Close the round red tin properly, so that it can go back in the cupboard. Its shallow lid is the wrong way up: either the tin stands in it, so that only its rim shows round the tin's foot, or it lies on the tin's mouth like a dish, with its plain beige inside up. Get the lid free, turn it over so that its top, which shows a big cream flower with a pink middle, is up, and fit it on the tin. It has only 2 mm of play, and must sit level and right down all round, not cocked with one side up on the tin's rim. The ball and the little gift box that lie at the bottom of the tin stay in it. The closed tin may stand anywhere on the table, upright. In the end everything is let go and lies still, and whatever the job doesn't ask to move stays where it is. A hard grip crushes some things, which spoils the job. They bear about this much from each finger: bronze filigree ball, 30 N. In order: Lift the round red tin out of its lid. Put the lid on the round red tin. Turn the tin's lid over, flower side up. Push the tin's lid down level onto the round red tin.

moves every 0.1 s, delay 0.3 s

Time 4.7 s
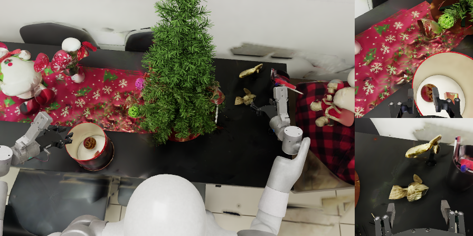C568 R590786382484558580598501519071e578775257 L402772344549564559577500437029e376723226

L501509509
L501512507
L501514506
L501510504
L501509502
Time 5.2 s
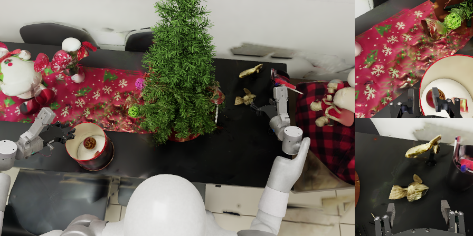C568 R590786382484558580598501519071e578775257 L403776349549564559577500437029e373722231

L501510502
L501511502
L501510502
L501507501
L500503500499500500472
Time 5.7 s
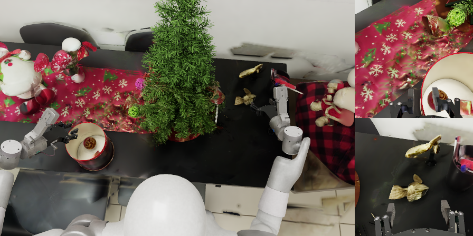C568 R590786382484558580598501519071e578775257 L403782351549564559577500437029e373721234

L499500501500500500472
L499500501500500500483
hold
hold
hold
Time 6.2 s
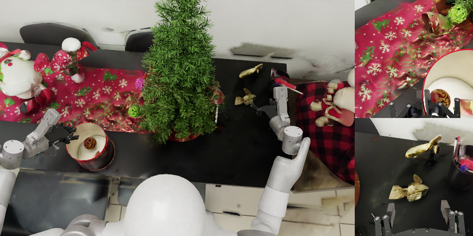C568 R590786382484558580598501519071e578775257 L404784351549565559577500437004e372720236

L500493500
L500487500
L500484500
L500484500
L500484501
L500490501
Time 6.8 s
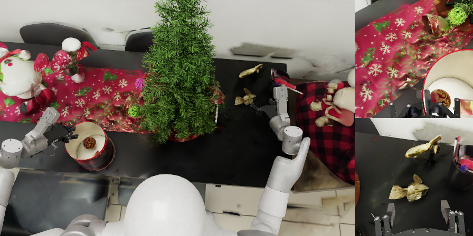C568 R590786382484558580598501519071e578775257 L404781351549565559577499437003e372720235

L500497500
hold
hold
hold
L494500500
